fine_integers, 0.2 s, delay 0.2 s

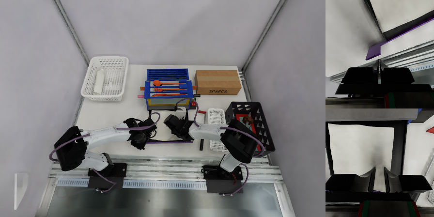R 246 -68 31, 67 5 -74, 5 -100 -1, 25. L 117 137 45, 15 -7 -99, -45 -89 -1, 0. Camera -171 2 960, 51 2 -86, 3 -100 0
24583,-6841,3093,-29038,-700,-11098,2512,11709,13689,4524,30173,-7246,2508,0

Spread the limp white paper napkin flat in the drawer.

24571,-7291,2561,-29296,-724,-11197,2500,11710,13711,4517,30171,-7247,2511,0
